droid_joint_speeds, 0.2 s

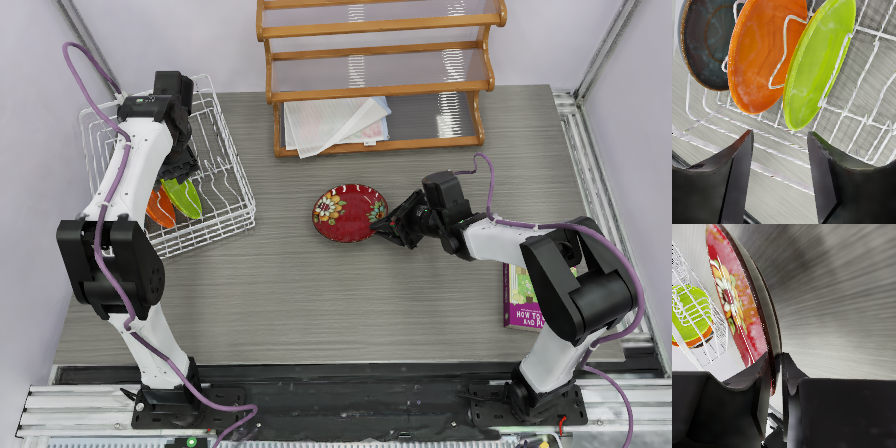R joints 24 99 46 10 -18 74, 344 -54 62, 51 58 -64, -43 -48 -77, 6. L joints -2 107 101 -66 -29 -32, 393 356 176, 28 47 -84, 60 -77 -22, 42. Camera -154 5 958, 49 3 -87, 0 -100 -4

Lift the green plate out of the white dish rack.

[-0.02, 0.07, 0.02, 0.03, -0.03, -0.08, 1.00, 0.03, 0.02, -0.05, 0.09, 0.01, 0.03, 0.54]
